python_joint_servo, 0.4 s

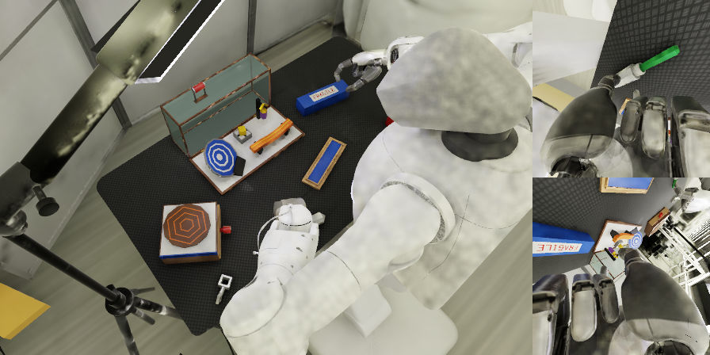R joints 90 -77 -15 107 -64 -1 -9, 460 -209 174, 9 66 -75, -98 20 6, 41, tips -44 -72 201, -40 -120 200, -18 -77 99, 1 -78 93, 19 -85 82. L joints 92 -88 -46 134 -116 2 -17, 222 189 56, -13 -18 -97, 97 -24 -9, 42, tips -51 73 198, -49 124 199, -21 74 101, -1 77 95, 18 83 84. Camera -48 557 1043, 40 -33 -86, -64 -76 0
right.servo_j([1.571, -1.336, -0.263, 1.872, -1.122, -0.026, -0.148])
right.gripper.move(0.041)
right.move_thumb(-0.044, -0.072, 0.201)
right.move_index(-0.040, -0.120, 0.200)
right.move_middle(-0.018, -0.077, 0.099)
right.move_ring(0.001, -0.078, 0.093)
right.move_little(0.019, -0.085, 0.082)
left.servo_j([1.611, -1.531, -0.809, 2.337, -2.024, 0.039, -0.305])
left.gripper.move(0.042)
left.move_thumb(-0.051, 0.073, 0.198)
left.move_index(-0.049, 0.124, 0.199)
left.move_middle(-0.021, 0.074, 0.101)
left.move_ring(-0.001, 0.077, 0.095)
left.move_little(0.018, 0.083, 0.084)

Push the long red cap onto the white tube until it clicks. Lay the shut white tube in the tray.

right.servo_j([1.443, -1.664, -0.531, 1.922, -1.061, -0.426, 0.191])
right.gripper.move(0.044)
left.gripper.move(0.044)
left.move_thumb(-0.050, 0.073, 0.198)
